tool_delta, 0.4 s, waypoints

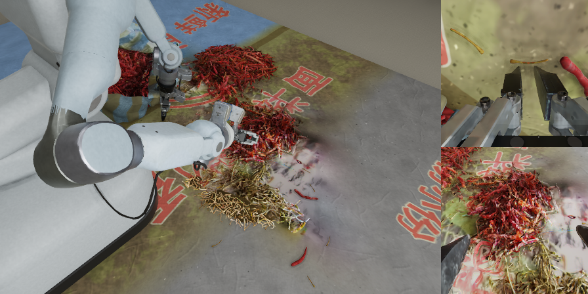R 71 764 814, 39 58 72, 88 0 -47, 101. L -243 978 1120, -20 98 -3, 15 0 -99, 14. Camera 990, 0 72 70, 100 0 0

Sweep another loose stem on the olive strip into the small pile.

L517503496504503520501
